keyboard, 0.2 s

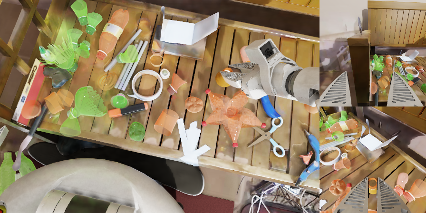R 194 741 325, -35 82 46, 79 0 61, 23. L -399 603 139, 20 35 92, 98 0 -21, 119. Camera 809, 0 96 29, 100 0 0

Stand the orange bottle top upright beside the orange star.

R> f3 x4
